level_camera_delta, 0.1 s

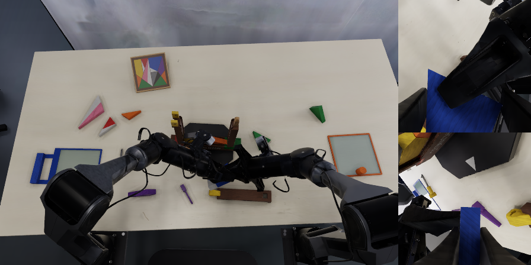R 79 799 198, -80 60 6, 47 68 -56, 16. L 66 787 191, 82 55 -14, 41 -74 -54, 63. Camera 907, -1 93 37, 100 1 0

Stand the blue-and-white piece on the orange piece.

R502501505502501498484 L500499501500500499459
